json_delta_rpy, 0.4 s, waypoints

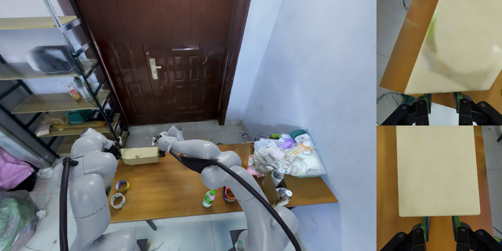R 624 197 77, -1 50 -86, 100 0 -1, 38. L 620 504 85, 0 -39 -92, -92 -37 16, 37. Camera -97 5 1118, 70 -5 -71, -8 -100 -1

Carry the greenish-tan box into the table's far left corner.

{"right": {"position": {"x": 5.6, "y": 6.1, "z": -29.4}, "rotation": {"roll": -0.2, "pitch": -0.5, "yaw": 1.2}}, "left": {"position": {"x": 3.1, "y": -7.2, "z": -34.1}, "rotation": {"roll": -2.7, "pitch": -0.2, "yaw": -1.9}}}
